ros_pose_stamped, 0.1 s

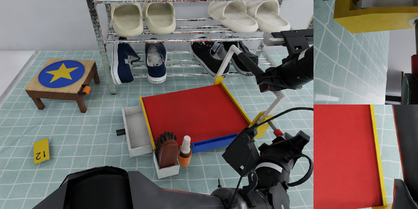R 386 -241 203, 49 6 -87, 13 -99 0, 26. L 265 -251 137, 73 -63 -28, 8 -34 94, 16. Camera 6 48 538, 69 0 -72, -1 -100 -1
right_pose: {position: {x: 0.3857, y: -0.2408, z: 0.2027}, orientation: {x: -0.964, y: -0.061, z: -0.257, w: 0.016}}
right_gripper: {position: 0.0260}
left_pose: {position: {x: 0.2647, y: -0.2514, z: 0.1371}, orientation: {x: 0.759, y: 0.257, z: 0.304, w: 0.516}}
left_gripper: {position: 0.0156}

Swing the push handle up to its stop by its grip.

right_pose: {position: {x: 0.3856, y: -0.2409, z: 0.2026}, orientation: {x: -0.964, y: -0.061, z: -0.257, w: 0.016}}
right_gripper: {position: 0.0257}
left_pose: {position: {x: 0.2682, y: -0.2512, z: 0.1372}, orientation: {x: 0.759, y: 0.256, z: 0.301, w: 0.518}}
left_gripper: {position: 0.0000}
